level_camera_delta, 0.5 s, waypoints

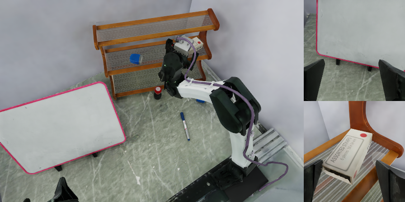R 155 582 522, 56 -4 83, 83 3 -56, 88. L -282 490 -37, -51 15 84, 85 -6 53, 88. Camera 767, 0 91 42, 100 0 0

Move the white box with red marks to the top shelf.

R502503514499512500500 L500500500
